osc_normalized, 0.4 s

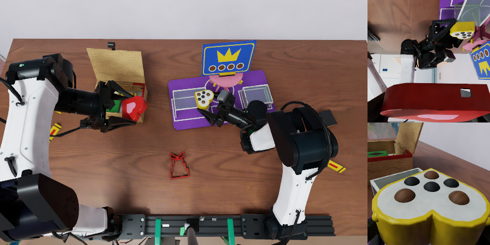R 407 -49 91, 53 84 -11, 85 -53 4, 72. L 297 171 266, 8 -83 -55, 100 9 0, 68. Camera 67 36 793, 35 -1 -94, 0 -100 1

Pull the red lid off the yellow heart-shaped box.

[-0.001, 0.000, -0.039, 0.000, 0.000, 0.000, 0.35, 0.000, 0.000, 0.000, 0.000, 0.000, 0.000, 0.43]
